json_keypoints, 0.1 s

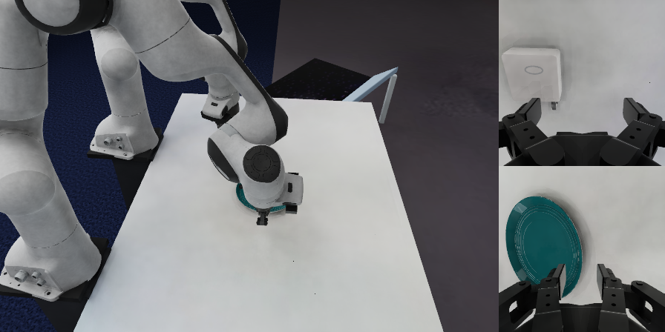R 455 -54 74, 0 50 -87, 1 -87 -50, 34. L 324 301 52, 9 24 -97, -93 37 0, 85. Camera 482 -734 792, -7 76 -65, 100 10 0
{"right": {"points": [455.0, -113.8, 178.0, 455.0, -30.6, 87.5, 455.3, -77.0, 60.7]}, "left": {"points": [313.4, 272.9, 168.3, 275.6, 320.8, 52.4, 372.9, 281.8, 51.9]}}

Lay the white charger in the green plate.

{"right": {"points": [454.8, -113.7, 178.1, 454.9, -30.4, 87.6, 455.3, -77.2, 60.6]}, "left": {"points": [332.9, 258.4, 164.8, 295.0, 306.5, 49.1, 392.3, 267.5, 48.5]}}
